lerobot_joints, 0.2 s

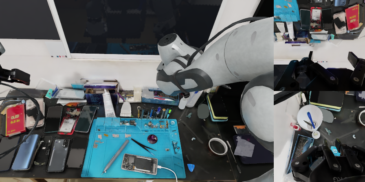R joints -7 2 19 -132 -34 129 -63, 512 -281 181, 8 -40 -91, -99 -16 -2, 27. L joints 1 -62 7 -159 5 126 6, 357 358 400, 49 2 -87, 0 100 2, 88. Camera -51 -39 827, 66 -1 -75, 1 -100 2
{"right_j1.pos": -7.1, "right_j2.pos": 2.3, "right_j3.pos": 18.9, "right_j4.pos": -132.4, "right_j5.pos": -33.7, "right_j6.pos": 129.2, "right_j7.pos": -63.3, "right_grip.pos": 31, "left_j1.pos": 1.3, "left_j2.pos": -62.3, "left_j3.pos": 7.5, "left_j4.pos": -159.5, "left_j5.pos": 5.3, "left_j6.pos": 126.4, "left_j7.pos": 6.2, "left_grip.pos": 100}

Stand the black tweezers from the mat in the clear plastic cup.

{"right_j1.pos": -3.6, "right_j2.pos": -2.0, "right_j3.pos": 21.9, "right_j4.pos": -136.5, "right_j5.pos": -27.4, "right_j6.pos": 125.3, "right_j7.pos": -53.8, "right_grip.pos": 31, "left_j1.pos": 1.3, "left_j2.pos": -62.3, "left_j3.pos": 7.5, "left_j4.pos": -159.5, "left_j5.pos": 5.3, "left_j6.pos": 126.4, "left_j7.pos": 6.2, "left_grip.pos": 100}
